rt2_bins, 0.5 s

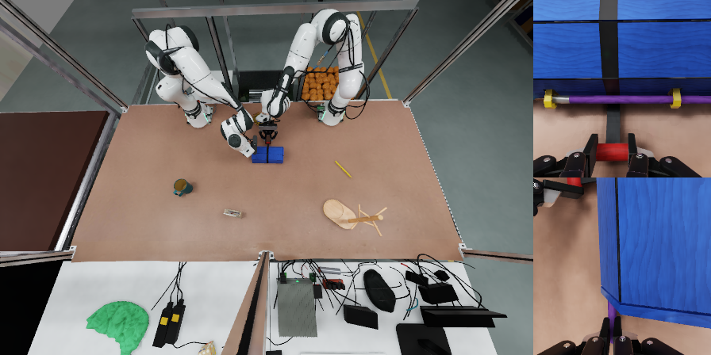R 262 -129 32, -43 5 -90, 90 -4 -43, 7. L 218 26 22, 51 -3 -86, -5 -100 0, 31. Camera 859 38 1039, -33 -2 -94, 0 100 -2

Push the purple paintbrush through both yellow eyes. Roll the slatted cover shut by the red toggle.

0 128 139 128 127 128 128 255 129 129 128 128 128 128 255
